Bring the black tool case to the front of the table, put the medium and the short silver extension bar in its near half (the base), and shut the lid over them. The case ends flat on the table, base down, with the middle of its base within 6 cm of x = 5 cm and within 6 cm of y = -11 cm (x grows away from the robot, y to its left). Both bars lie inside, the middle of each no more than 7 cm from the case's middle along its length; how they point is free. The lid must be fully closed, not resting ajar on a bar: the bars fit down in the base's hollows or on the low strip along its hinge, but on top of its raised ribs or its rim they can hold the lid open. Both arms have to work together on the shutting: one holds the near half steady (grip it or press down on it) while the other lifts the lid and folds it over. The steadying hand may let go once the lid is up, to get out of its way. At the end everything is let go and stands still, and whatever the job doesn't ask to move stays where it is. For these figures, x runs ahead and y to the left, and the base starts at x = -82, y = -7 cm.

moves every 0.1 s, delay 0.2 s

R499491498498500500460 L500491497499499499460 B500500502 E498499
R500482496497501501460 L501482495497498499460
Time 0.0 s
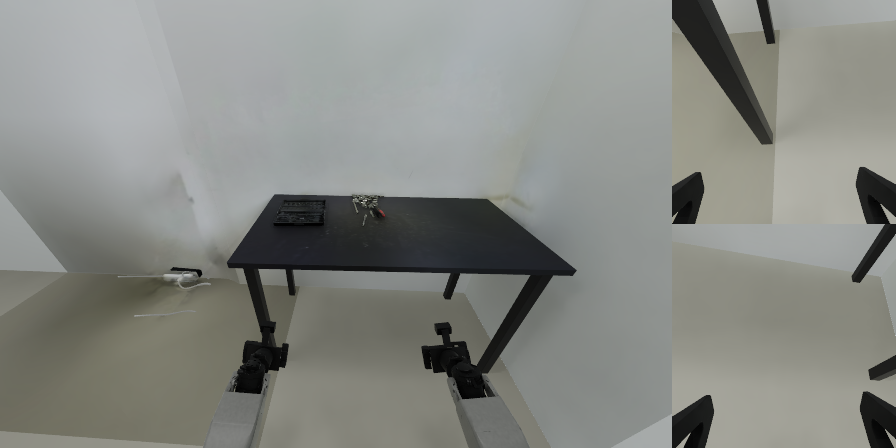C531 R587690363509561579599483501089e580660211 L444693364494562578599513498089e452660213 E500531

R500474496497501501460 L501476494496498499460
R500474496497501501469 L503477494496499499469
R501475496496501500485 L503477494497498498485
R501474497497501500500 L501476495497498498500
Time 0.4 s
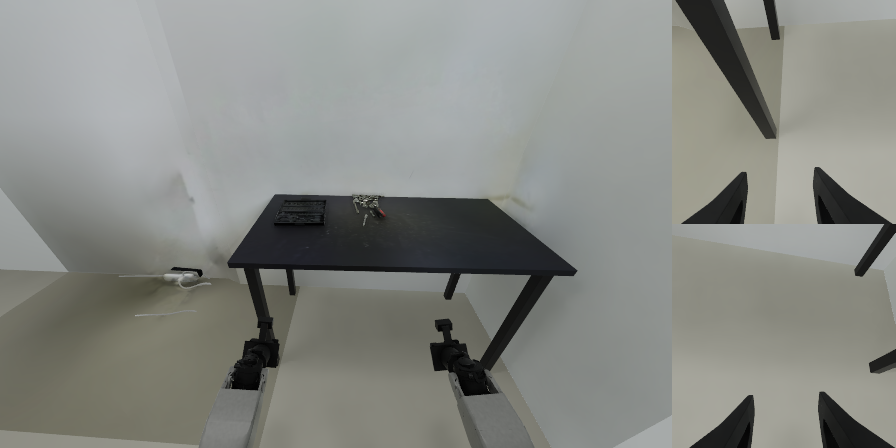C531 R586684361509566575599485502027e580660212 L444685361492566575599513500027e453660213 E500531

R501473498497501501500 L503477495497498498500
R501474497499500501500 L503477495497498498500
R502481498497501500500 L502482497
R502479497496501500500 L503480496497499499500
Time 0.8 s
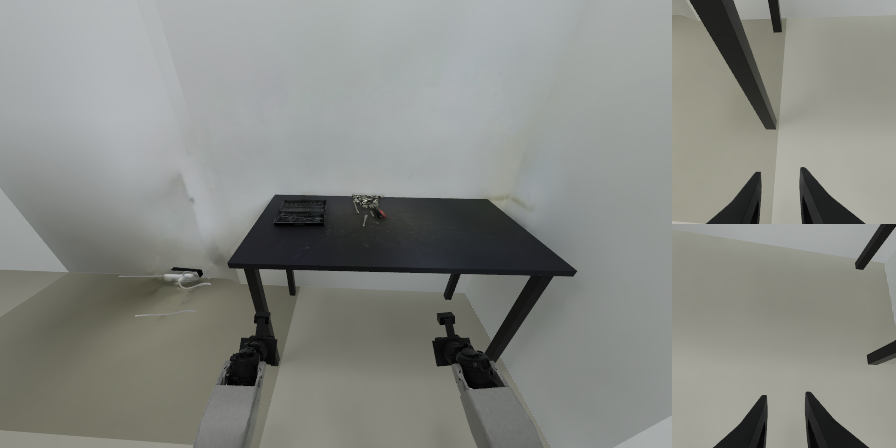C531 R585676359508568572599486502023e580658213 L443678359491568572599511503022e454658213 E500531

R501476495495501501500e396475517 L502477494496499499500
R502480497496501500500e396485518 L503483495497499499500e445481498
R499491496496502501500e403494517 L503491497e447491499
R491500496496501503500e422500515 L497497498498501502500e458498500
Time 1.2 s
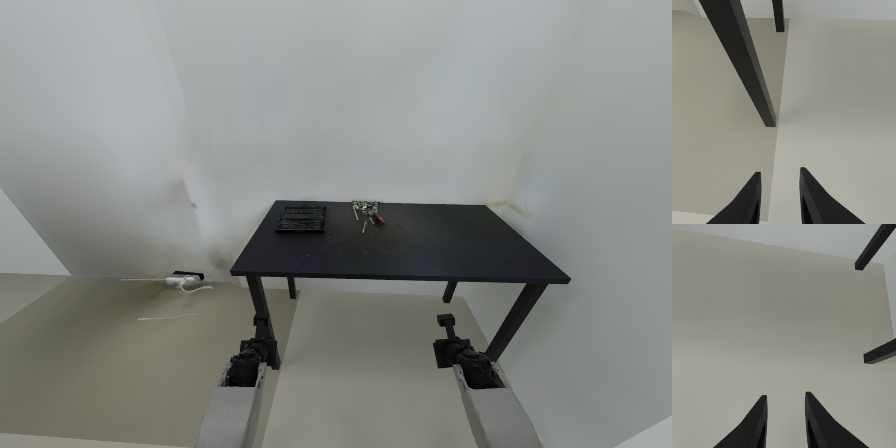C532 R588673355510570571599484502023e573655210 L444676354491570571600507505022e451655209 E500531

R492501496496501502500e443500511 L493498500e478501501
R496501497498502502500e464501508 L497499500e495504500
R497498500 L506501500e503505500
R500497501 L506501501
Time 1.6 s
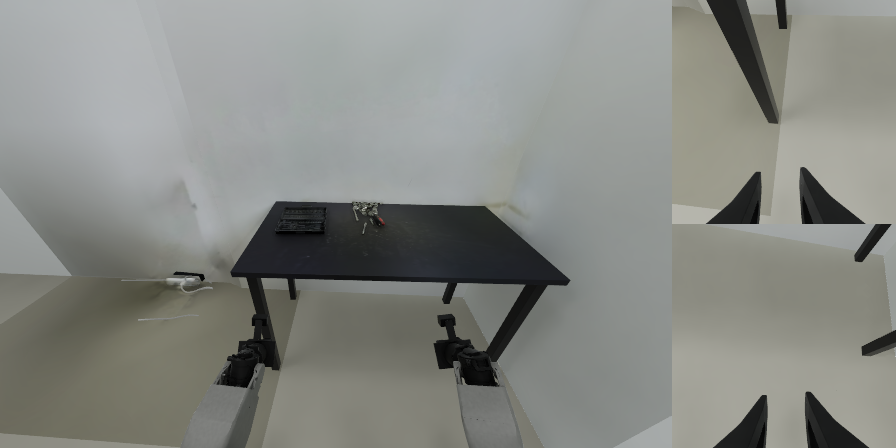C531 R583679354509573568599487501023e552658213 L439680356491571570599509504022e435657211 E500531

R504498501 L505501501
R504499501 L503500501
R504499501 Le501505499
R503499501 Le502505499
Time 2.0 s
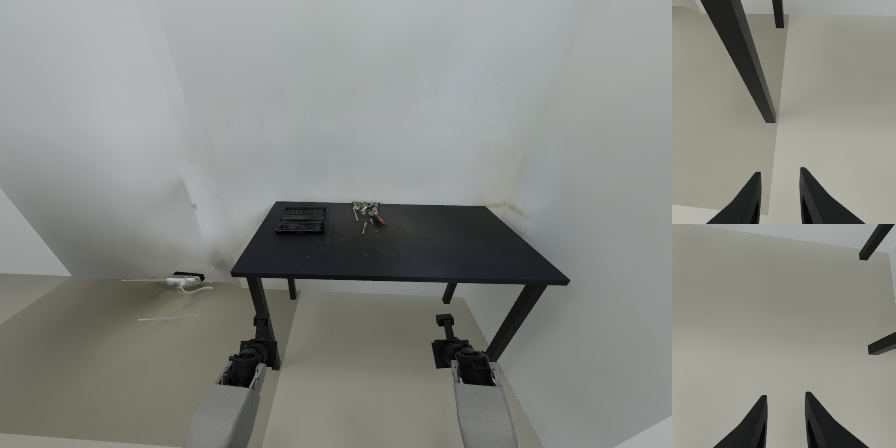C531 R581679354508573568599488501023e549658214 L440680356492571570600509503022e436657212 E500531

Le501505498
Re501505501 Le501505499
Le501505498
Le494499501
Le493499501
hold
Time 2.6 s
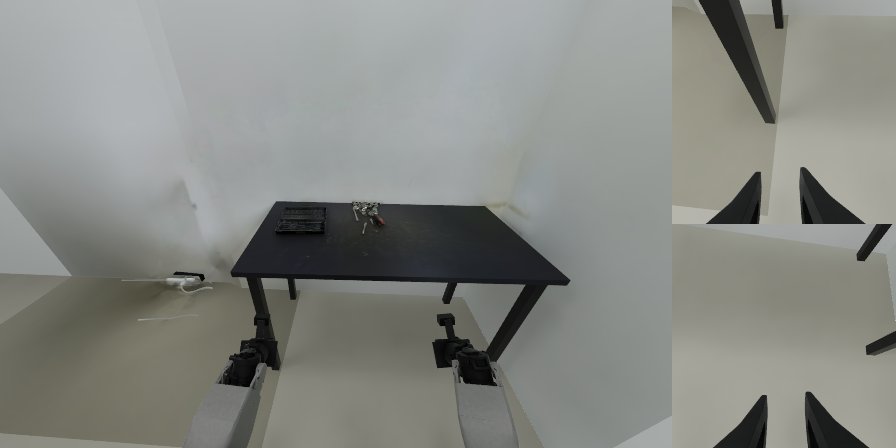C531 R582679355509572569599487501023e549658214 L441680356491571570600509503022e435657212 E500531

L497499500
hold
Re507501499 Le498500501
R500494498498500500500 L499492497498499499500
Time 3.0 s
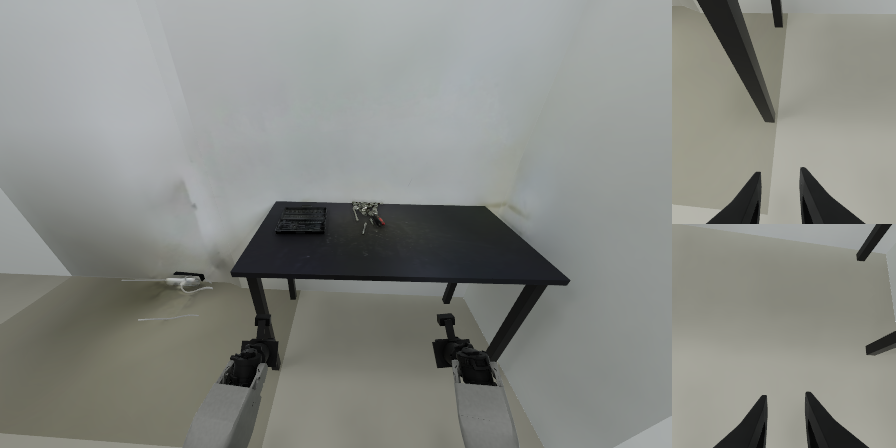C531 R582679355509572569599487501023e548658214 L441681356492571570600509502022e433657212 E500531

R500494498e487498505 L500492497e469492504
R496494501 L497491499e477494504
R490497502 L493493502
R498500500
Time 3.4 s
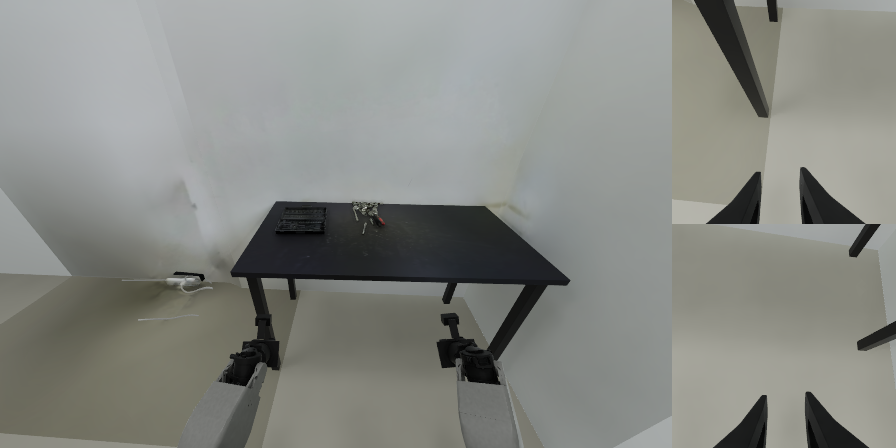C531 R584677354511573567599485500023e546657215 L442679355493573568600507503022e428655213 E500531

L503501499
L504501499
L503501500
hold
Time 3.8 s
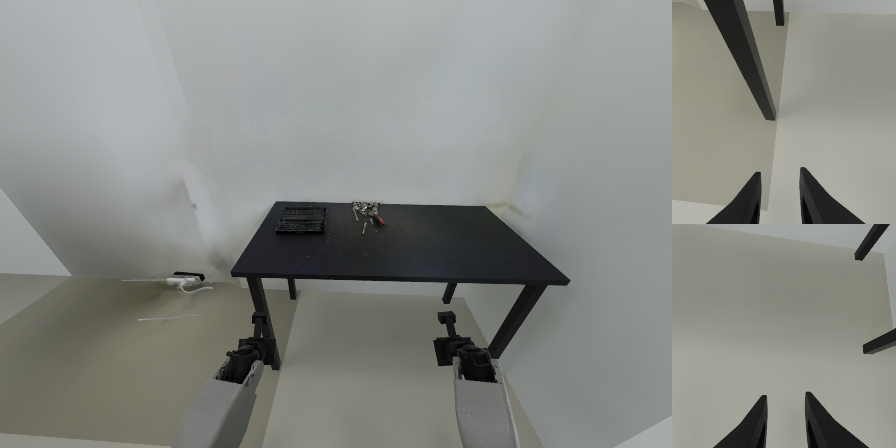C531 R583677355509573568599487501023e545657216 L440678356492572569600508503022e426655213 E500531

hold
hold
hold
hold
hold
hold
hold
Re503501498 Le499500500
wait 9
R499499500e500500499
R500498502501500500500e504501499
R500495504502500499500e509502499
R500493506503499499500e515503498
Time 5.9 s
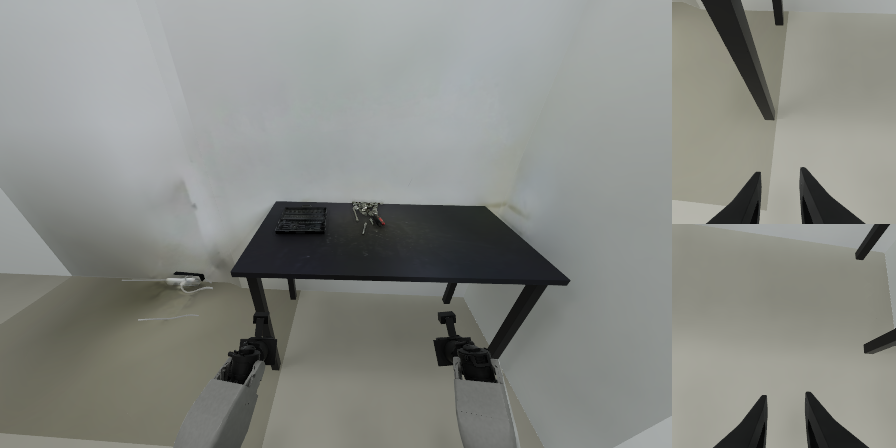C531 R583676355509573568599487500023e547657216 L441678356492572569600508503022e426655213 E500531

R502492507504499499500e519503499
R503491508504500499500e523503499
R503490508504500499500e526503499
R501490508504499499500e529503499
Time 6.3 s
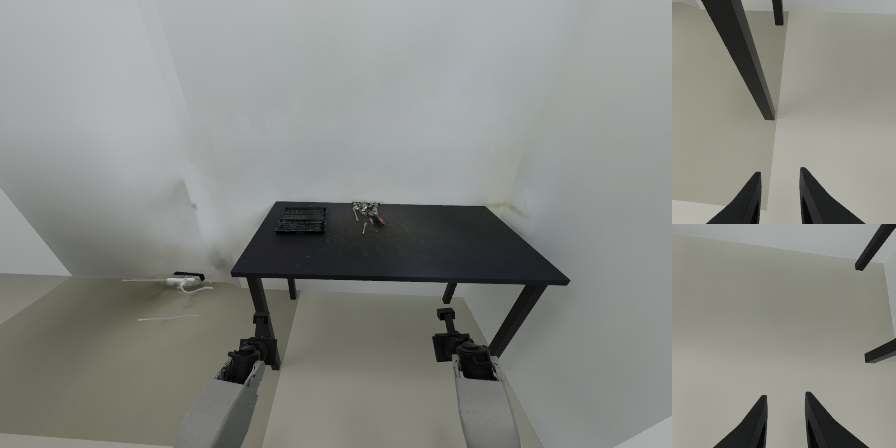C531 R582673358509569572599487500023e553658215 L441678356492572569600508503022e426655213 E500531

R502491507504499499500e531502499
R502492506503499499500e533501499
R501494505e535500499
R501495503502499499500e537499499
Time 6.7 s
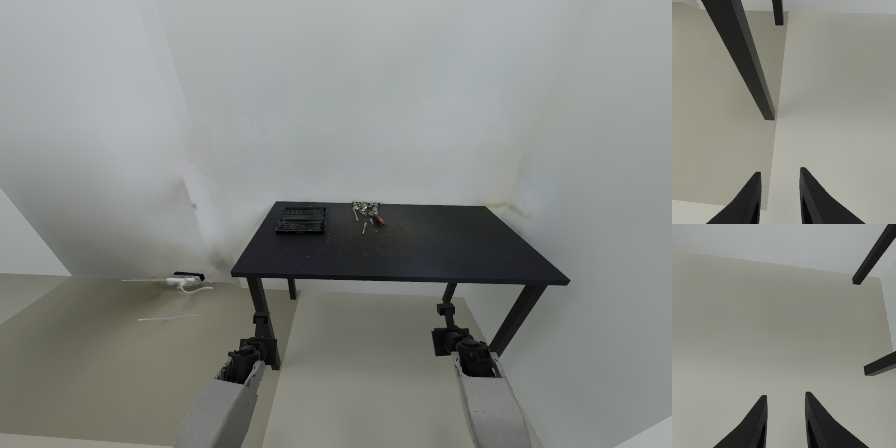C531 R581670361508566575599487500023e564659215 L441678356492572569600508503022e426655213 E500531

R501497502e538498499
R503500499500500500500e539496499
R504502498499500500500e538495500
R503505496498500499500e536494500
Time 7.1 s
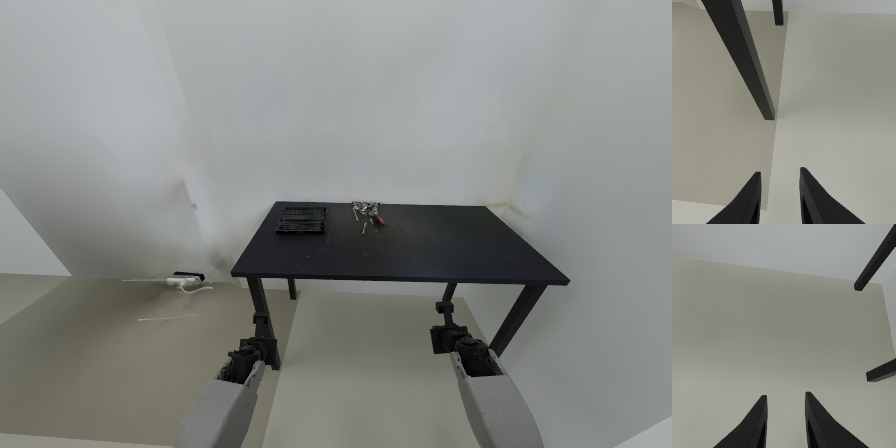C531 R580669362507565576599488500023e578658214 L441678356492572569600508503022e426655213 E500531

R504506495497500499500e534493500
R504507493496500499500e532493500
R506508493496500498500e530492500
R506508493496500498500e526492500
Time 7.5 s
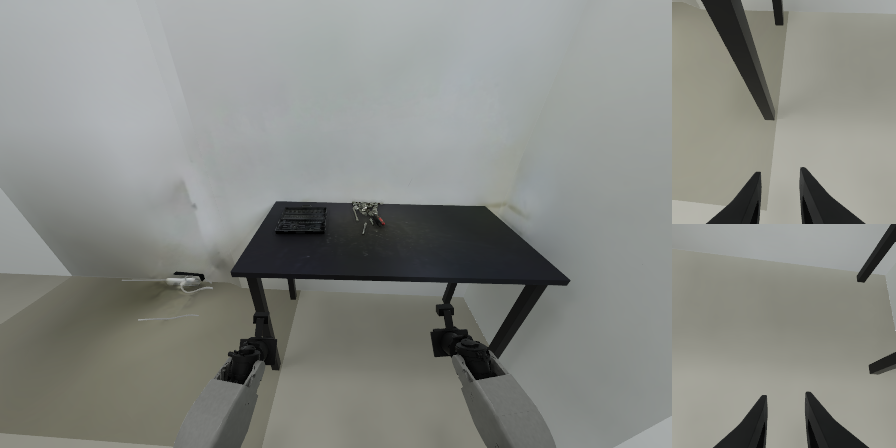C531 R580672359507568573599489500023e591656213 L441678356492572569600508503022e426655213 E500531

R507507493497501499500e521493500
R505507493497501499500e518494499
R504506494497501499500e514495500
R501505495e511496500
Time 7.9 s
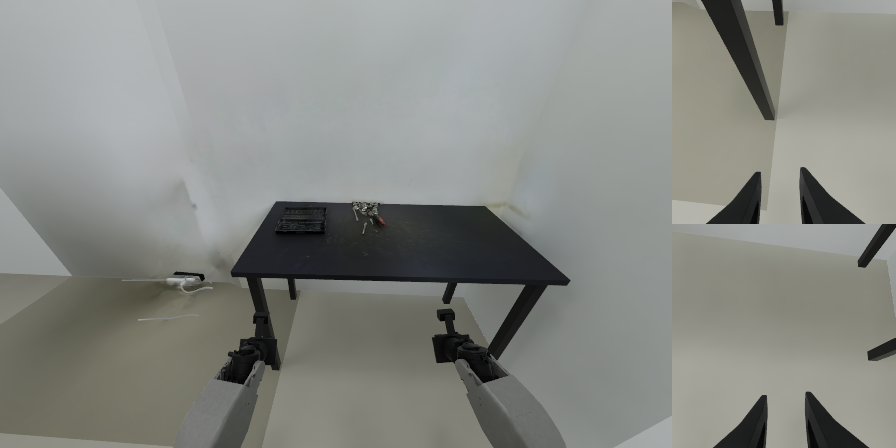C531 R583675356509572569599488499023e600653213 L441678356492572569600508503022e426655213 E500531

R504502498499500499500e507497500
R503501499e503499500
hold
hold
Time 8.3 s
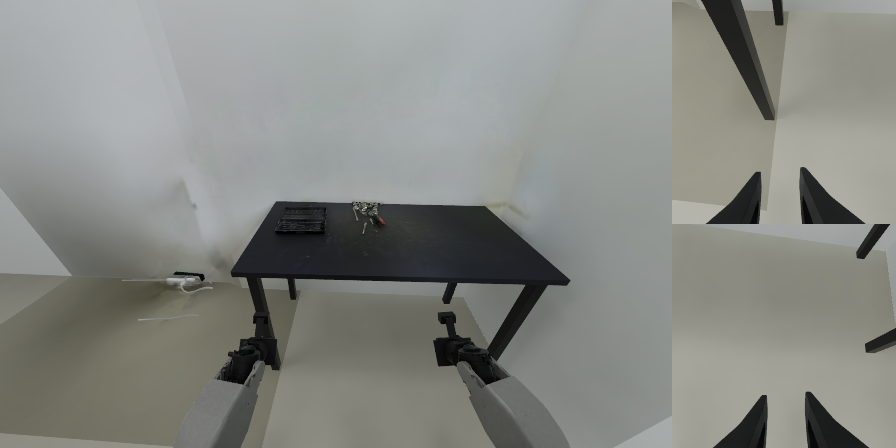C531 R583677354509573567599487500023e604652213 L441678356492572569600508503022e426655213 E500531

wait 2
R499492498498500500500 L499492497499499500500
R498484496497500500500 L499483495498498499500
R501473498497499500500e549474520 L497475496498500500500e450480512
R509467502499501499500e544474522 L490472498498499501500e453480514
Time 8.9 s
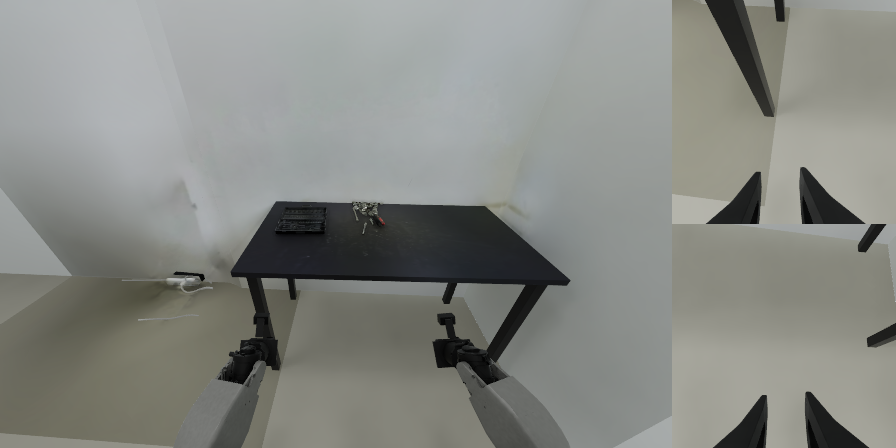C531 R579677352507577564599490501023e609649215 L443677353493575566600506504022e421653215 E500531

R506470502498501499500 L493473497497499500500
R501474499497500499500 L495474497498498500500
R496477497497499501500e525480517 L499476496498498500500
R498476497497499501500e526478517 L502478494497499499500e474484512
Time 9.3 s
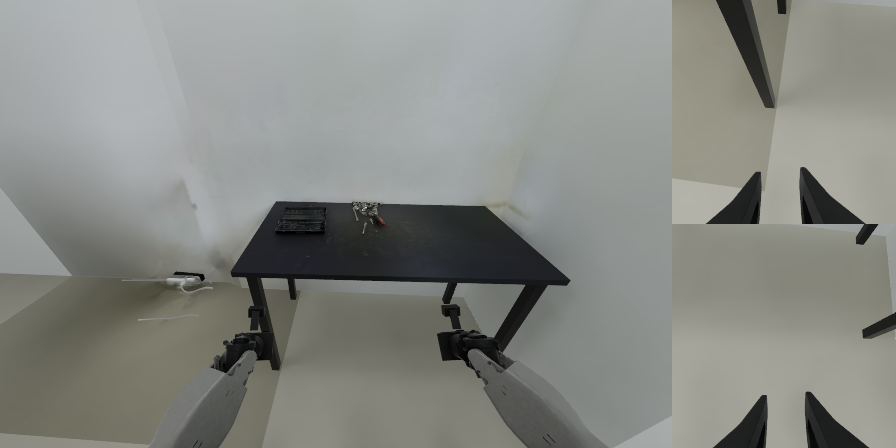C531 R581667351509579560599489500023e624641221 L439667352490577563599507508022e407646219 E500531

R505473500498501499500 L499477495498499499500e482488508
R503472501498501499500 L493473498499499500500
R497476497497500501500 L496476496500499499500
R497484496 L504485495497499499500
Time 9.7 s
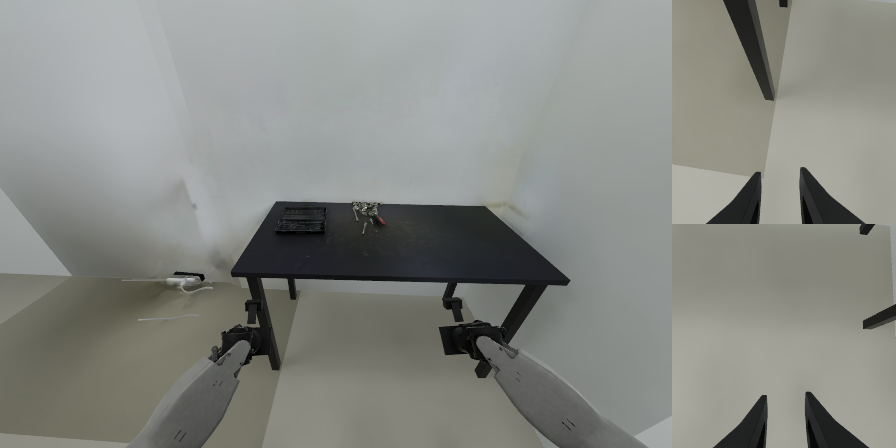C531 R581658350508582557600490500023e630634226 L438659350489579561599506510022e402641222 E500531

R500481497497501500500 L501482494496498499500
R498478495496501500500 L500480493497499498500
R497484496497501500500 L499484495496498500500
R499482496496502500500 L498481496496497500500
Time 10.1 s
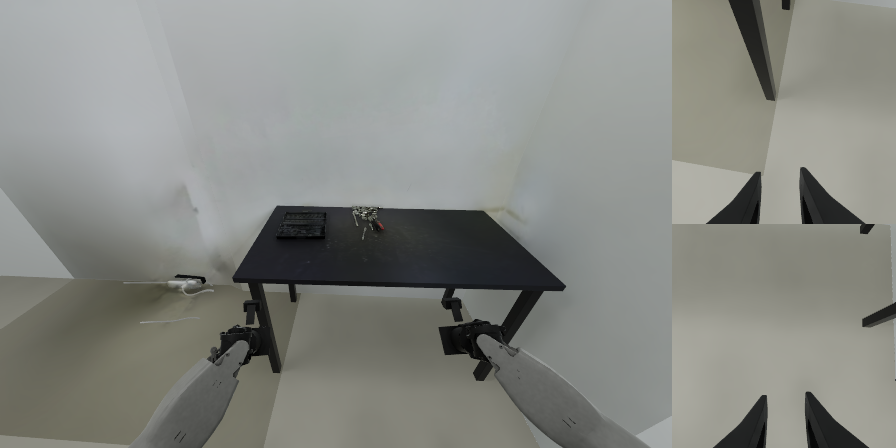C531 R582657346505584555600492503023e633630224 L442658343490580559599504512022e407639215 E500531

R498480495495501501500 L499479494498499498500
R497483496496501500500 L500483494496498499500
R500480497497502499500 L498481495497499499500
R500486498497501500500 L500486497496498500500
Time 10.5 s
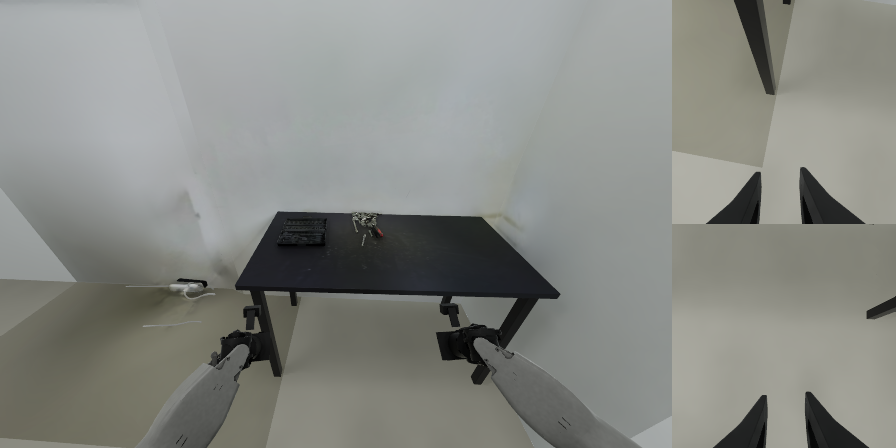C531 R583662347506586551600492501023e633631226 L444662347491582556599503512022e409640220 E500531

R497483496496501501500 L500482495496498500500
R497479495496501501500 L500480493498499499500
R498482497 L499484494497498500500
R498482496497501500500 L499482494496497500500
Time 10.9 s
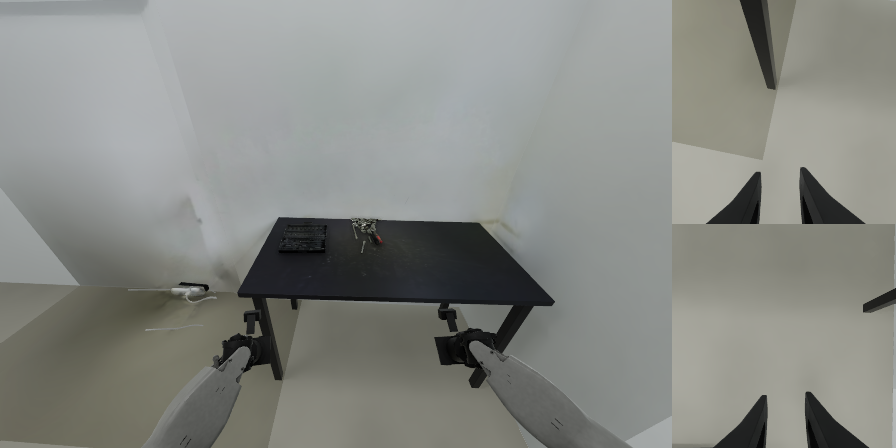C531 R581669347505588548600493501023e631633227 L442669346491584553599502514022e409643218 E500531

R497479495495501500500e502467501 L499479494498498498500
R497483496497501501500e504465504 L500483495496498500500
R499481497497501500500 L499481495496498500500
R502476498496501500500 L498479494498499499500
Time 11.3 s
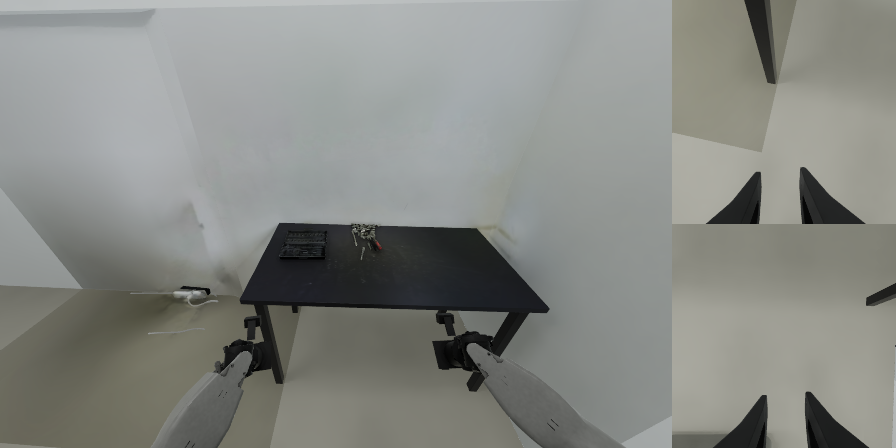C531 R579674346504590544600495502023e630634227 L441673345491586551599502516022e411644218 E500531

R501479500 L500482495497498500500
R498481497497501500500 L499481494496497500500
R497479495496501500500e525445516 L499478494498498498500
R497482497e528441519 L499482495496498499500
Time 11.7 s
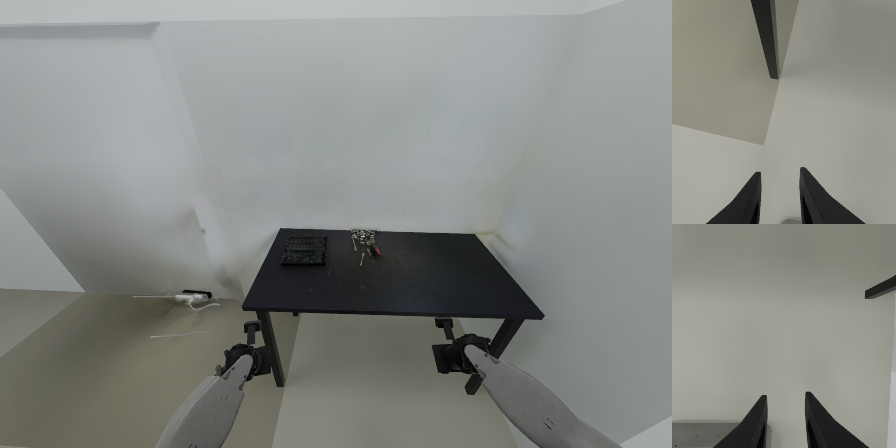C531 R583680349504591541600495502023e636634233 L444680347490587548598502518022e416646219 E500531

R505477500497501499500e531436523 L497481495495498500500
R516466507498503498500 L497479494497499499500
R512469509e519444519 L500482495496498500500
R507472506500501500500 L500482494496498500500
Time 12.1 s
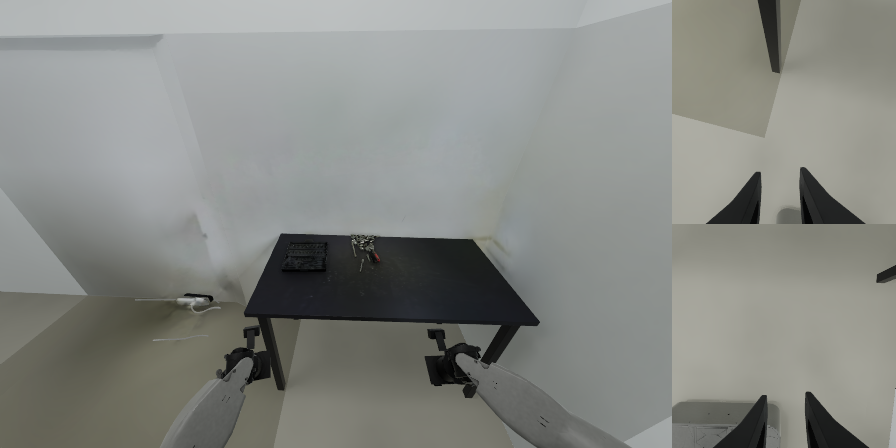C531 R577684342503594535600497501023e638625234 L440681343490589545598501519022e413645216 E500531

R502475499497501501500 L500480493498498498500
R499484496e505460509 L499483494496498500500
R498483497498500500500e507456512 L498481494495498500500
R501474500497501500500 L498478494498498498500
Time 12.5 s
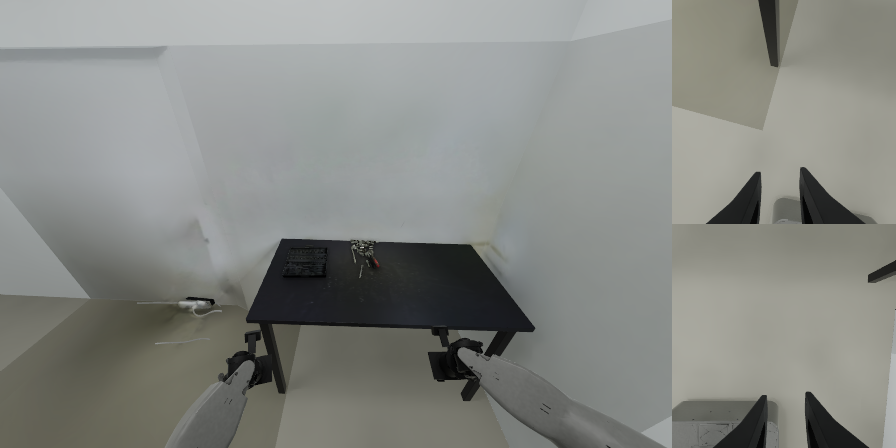C531 R579688343503594534600497501023e643622239 L441688341491590543598501521022e416648215 E500531

R506471508 L499481496497498500500
R503474505500501500500e504459510 L499481495496498500500
R499478496497500501500e506456512 L500480493498498498500
R499481497 L500482495496498499500
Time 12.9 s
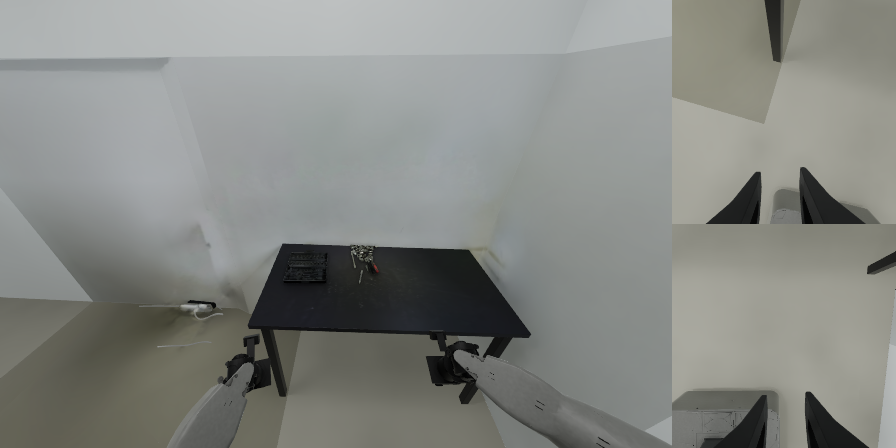C531 R578693342503595530600497500023e643620242 L439692339490591539597500523022e417649214 E500531

R504472508500501500500 L498481494495498500500
R502472503498501500500 L498478494498498499500
R497481498e500462510 L500481496497498500500
R496481498498500501500e501460512 L500481495496498500500
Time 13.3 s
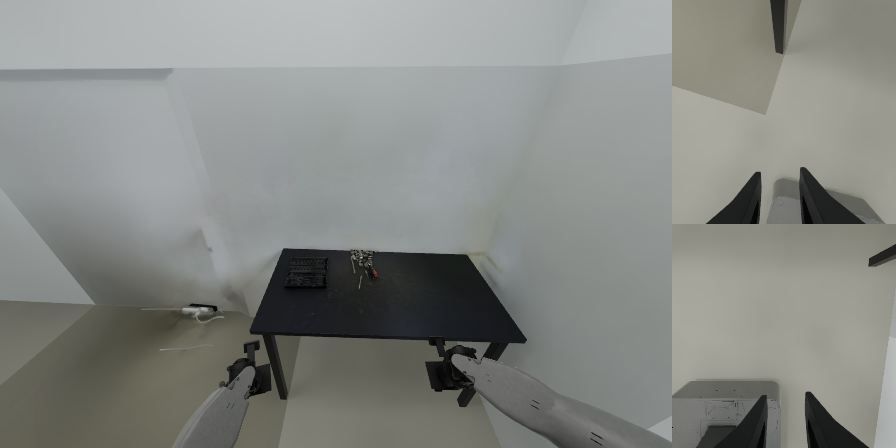C531 R578694344502597526600498500023e644613249 L439693342490593536597500525022e418646218 E500531

R500474501497501500500 L500480493497499498500
R503473508 L500482495496498499500
R501476504499501501500 L499481494496498500500
R497477497497501501500e501461510 L499479493498498499500
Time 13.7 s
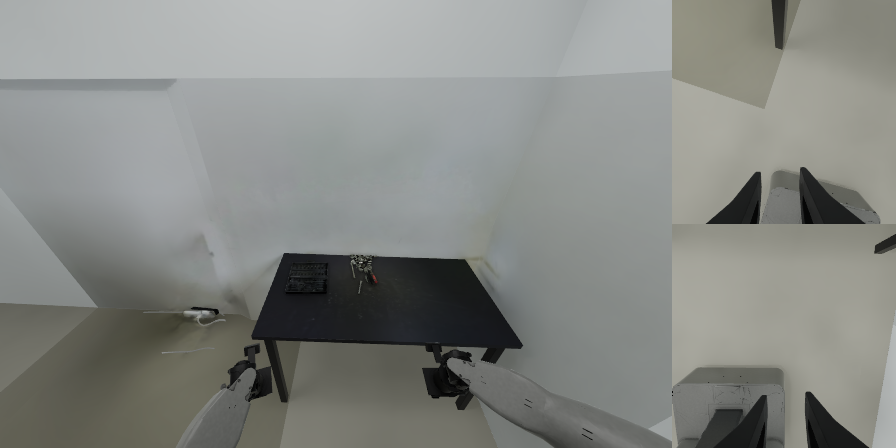C532 R580703335502597522600498500023e647616244 L442702332491594533596500526022e423651209 E500531

R496483494e500461511 L500481496497498500500
R499486503 L499489497497498500500
R504486512 L500495499
R501493506 L500497500
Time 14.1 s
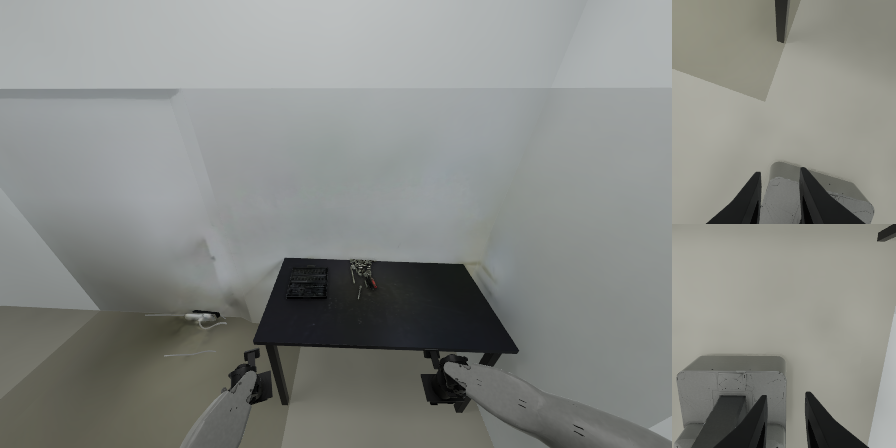C531 R577705338500598518600500502023e646613253 L440703333491595529595500530022e425649212 E500531

hold
hold
hold
hold
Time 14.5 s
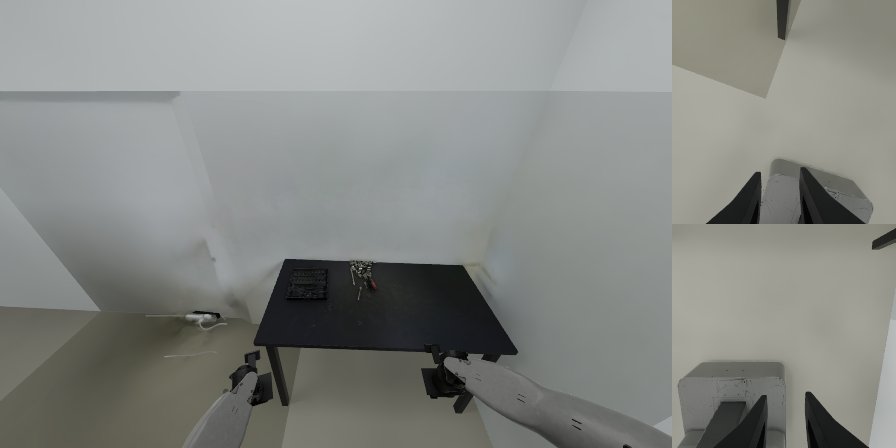C531 R573709341501598519600500498023e639617253 L436709338491595529596500528022e418654217 E500533

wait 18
E500659
E500659
E500615
E500541
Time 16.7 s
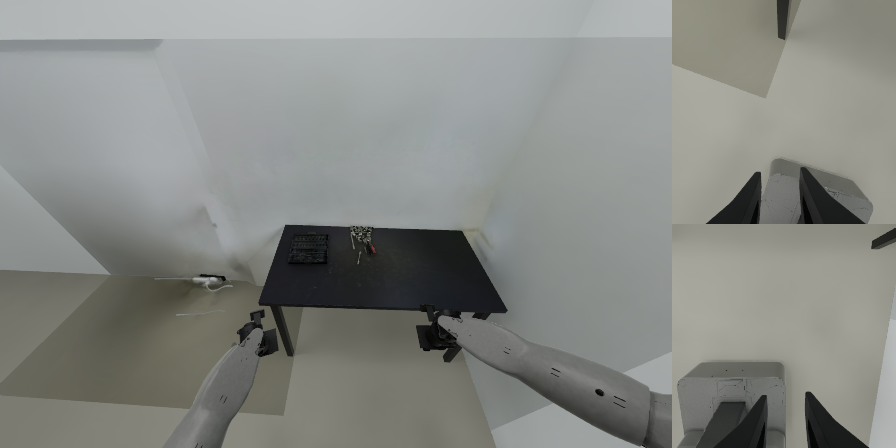C539 R577704339500598519600499501023e646612253 L440704332491595529595500531022e426648211 E500543

E500505
hold
hold
B505500500
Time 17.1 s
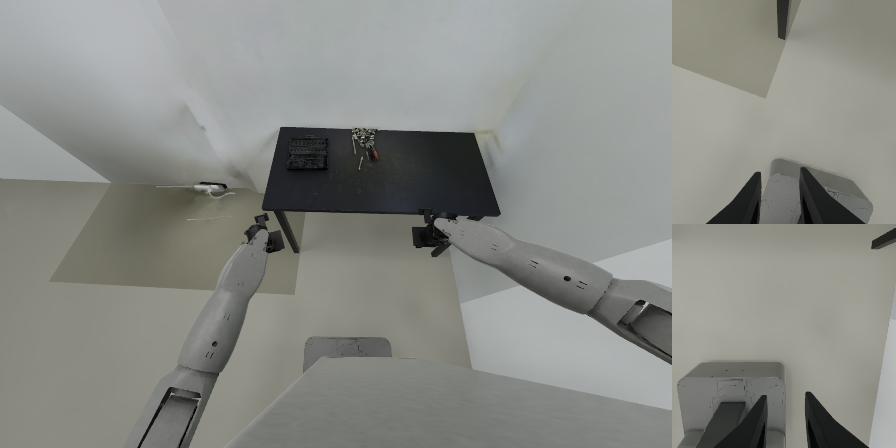C562 R579701335501598519600499500023e647609249 L442701330491595529595500530022e427645209 E500563

B510500500
B515501500
B518501500
B519501500
B519501500
R500498501 B519502500
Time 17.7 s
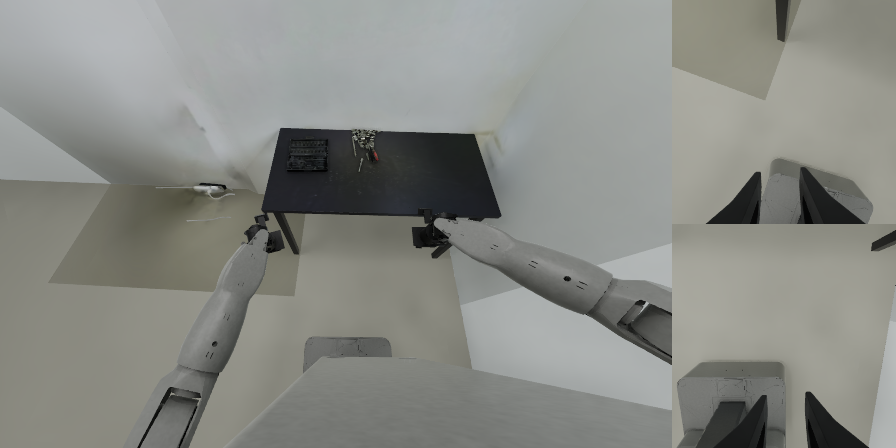C563 R577701335501598519600499500023e644609249 L439701331491595529596500529022e424645210 E500563

B519502500
B520502500
B520502500
B520502500
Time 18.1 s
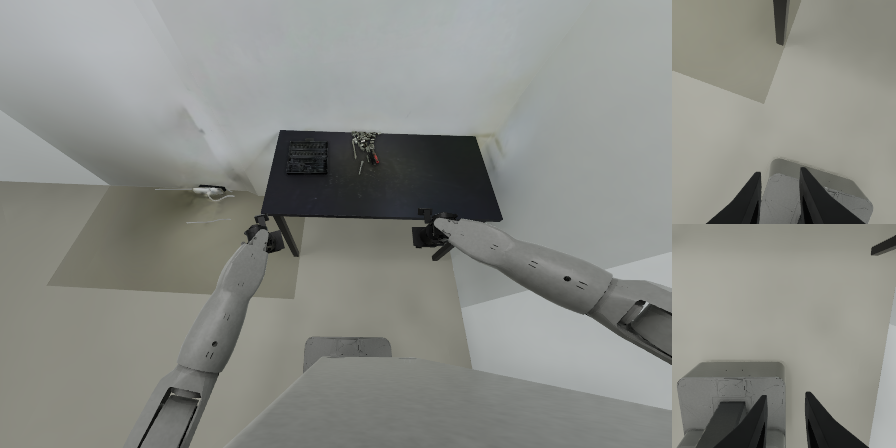C562 R576696337501598519600499499023e643604250 L439696333491595529596500529022e423640212 E500563

B520502500
B519502500
B519502500
B519502500
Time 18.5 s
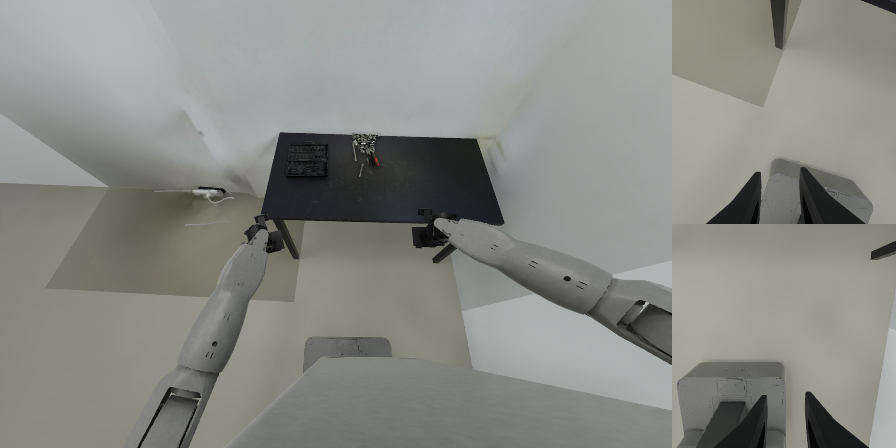C562 R574701339501598519600499499023e641608252 L437700335491595529596500529022e420645214 E500563

B519502500
B520502500
B520502500
B520502500
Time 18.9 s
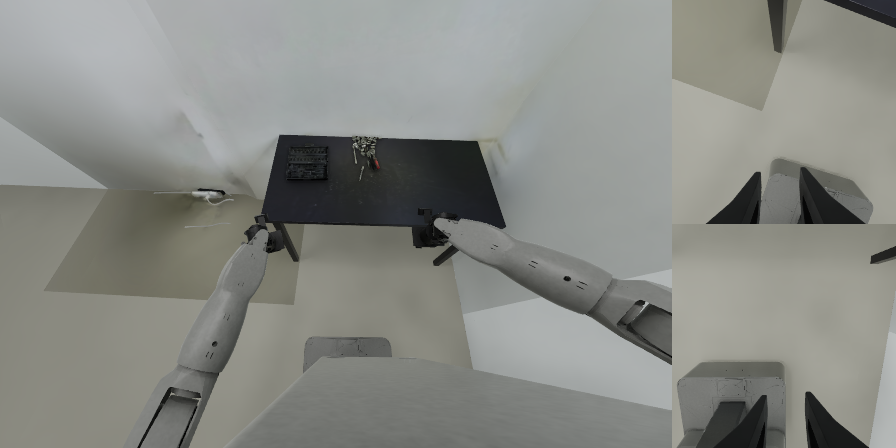C562 R576699336501598519600499500023e643607249 L439699331491595529596500529022e423644210 E500563

B520502500
B519502500
B519502500
B519502500
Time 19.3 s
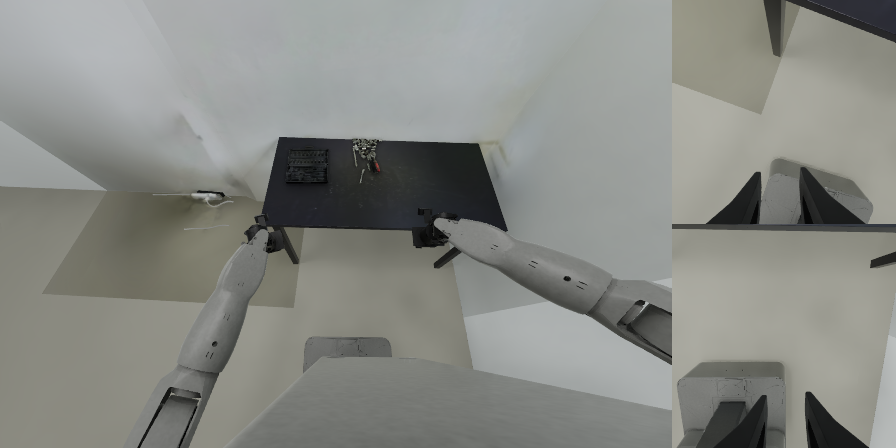C563 R575701335501598519600499500023e643608249 L438700330491595529596500530022e423645209 E500563

B519502500
B520502500
B520502500
B520502500
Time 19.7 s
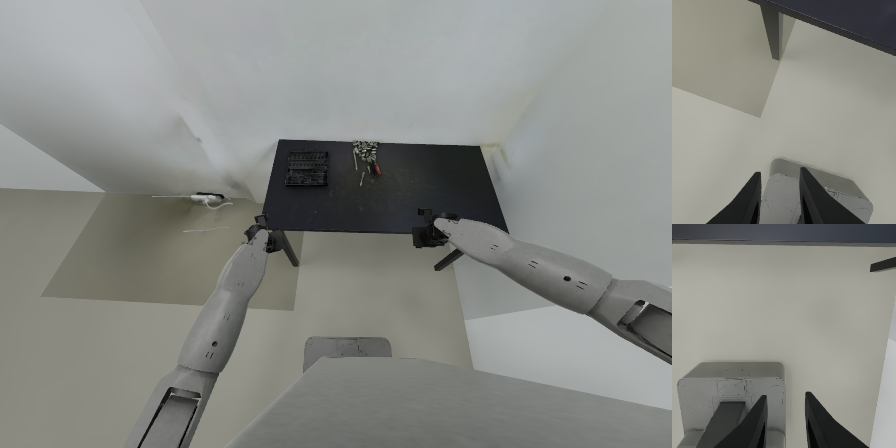C563 R580701334501598519600499500023e647609248 L442701329491595529596500529022e427645208 E500563

B519502500
B519502500
B519503500
B519503500
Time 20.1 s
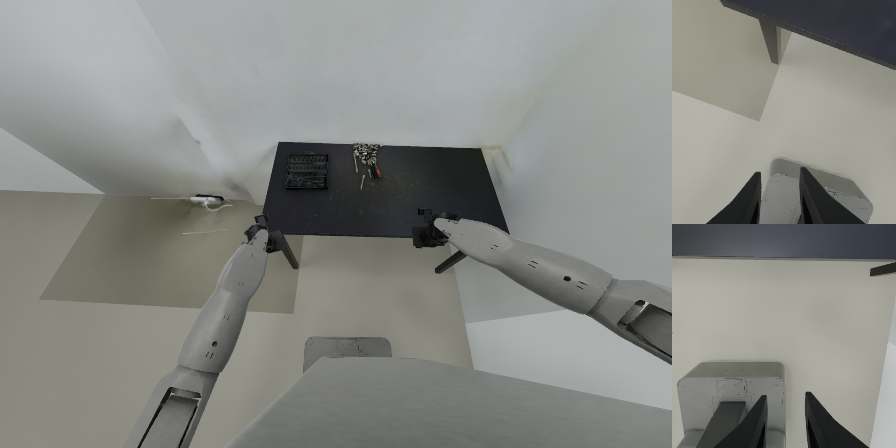C562 R576697331501598519600499499023e643604244 L439696327491595529596500529022e423641206 E500563

B520502500
B520502500
B520502500
B520502500
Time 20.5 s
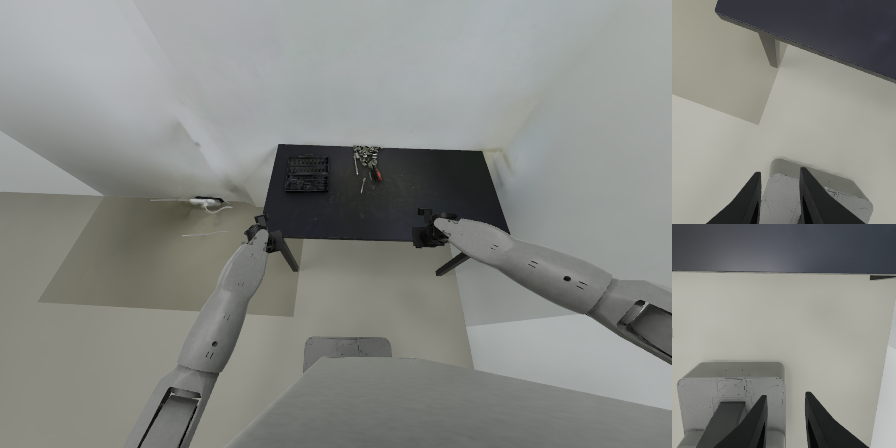C563 R577703335501598519600499500023e644611248 L439702330491595529596500530022e424647208 E500563

B519502500
B519502500
B519502500
B519502500
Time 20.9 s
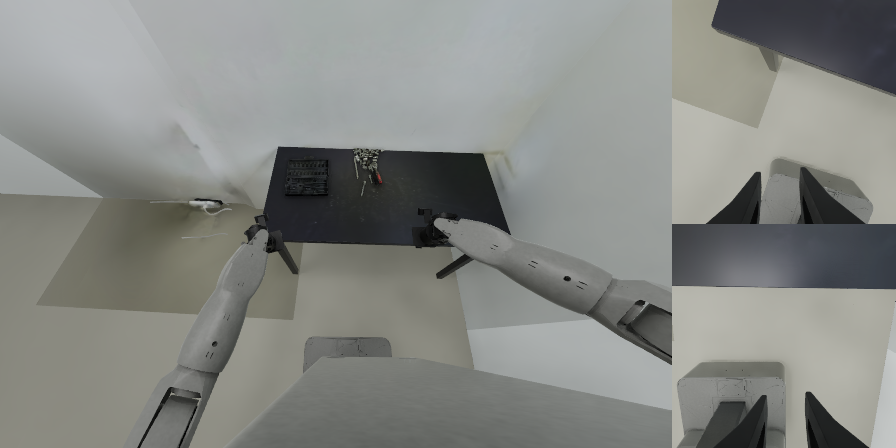C563 R582702333501598519600499498023e648609245 L444701331491595529596500528022e427646210 E500563

B520502500
B520502500
B520502500
B520502500
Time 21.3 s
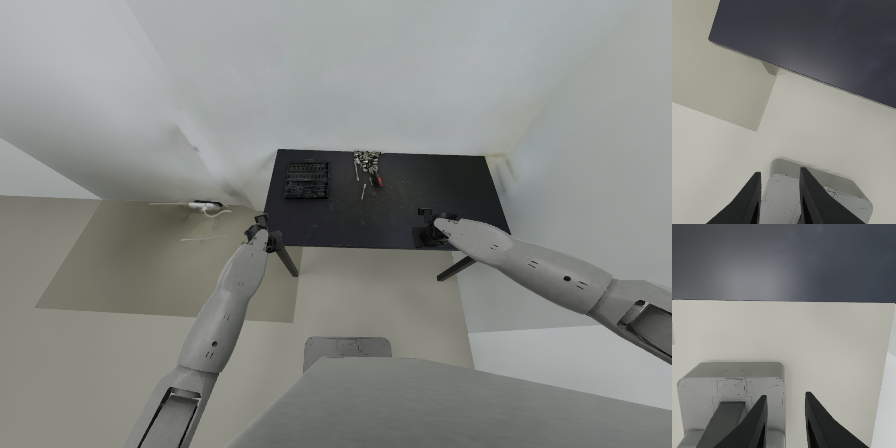C562 R572699338501598519600499499023e638607250 L434699334491595529596500528022e418643213 E500563

B519502500
B519502500
B519502500
B519502500
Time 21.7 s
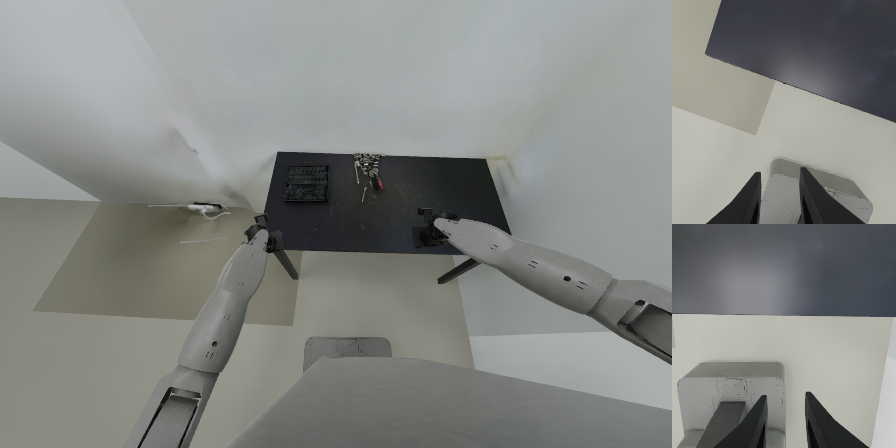C562 R576699337500598519600499501023e644607251 L439699331491595529595500531022e425643209 E500563

B520502500
B520502500
B520502500
B520503500
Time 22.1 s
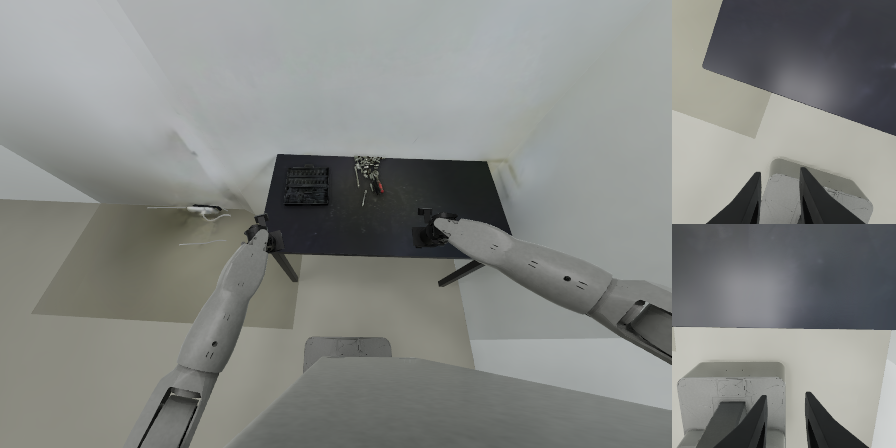C562 R581698338501598519600499500023e648605252 L443697333491595529596500530022e428642211 E500563

B519503500
B519503500
B519502500
B519502500
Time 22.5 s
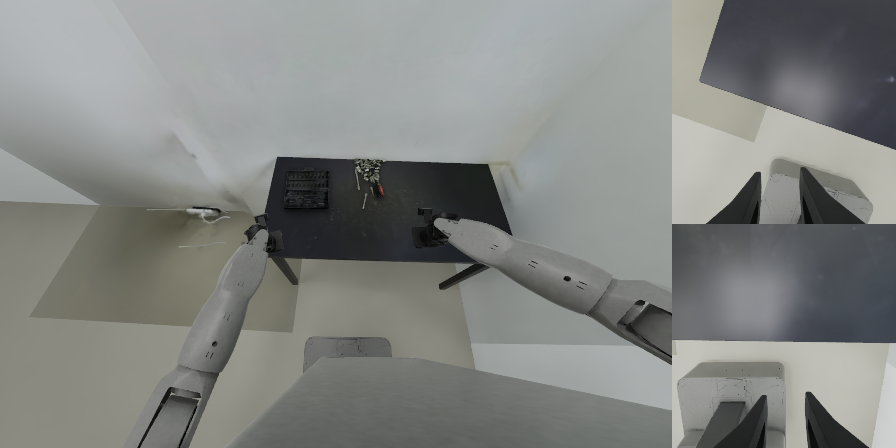C563 R579699336501598519600499500023e647607249 L442699331491595529596500529022e426643210 E500563

B520502500
B520502500
B520502500
B520502500
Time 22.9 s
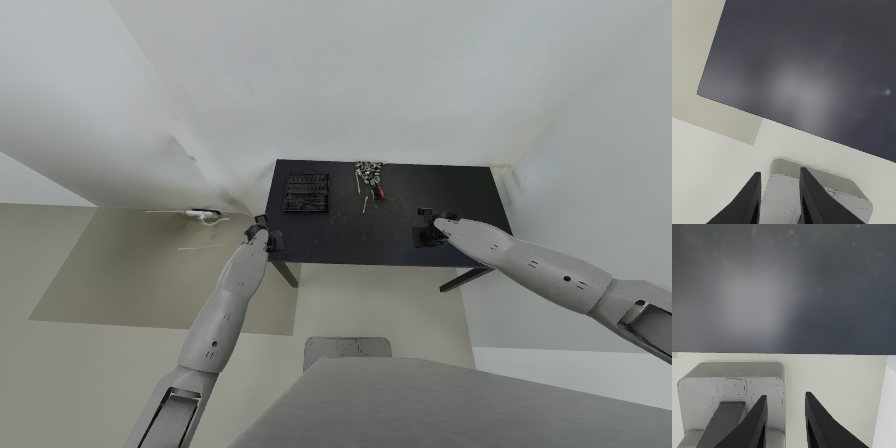C562 R576699333501598519600499500023e644607246 L439699328491595529596500529022e423643206 E500563

B519502500
B519502500
B519502500
B519502500
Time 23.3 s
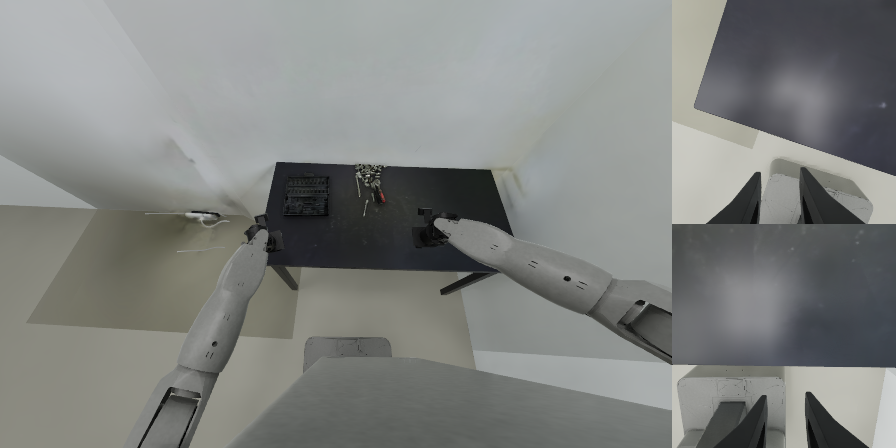C563 R574697334501598519600499499023e641605247 L437697331491595529596500528022e420641210 E500563

B520502500
B520502500
B520502500
B520502500
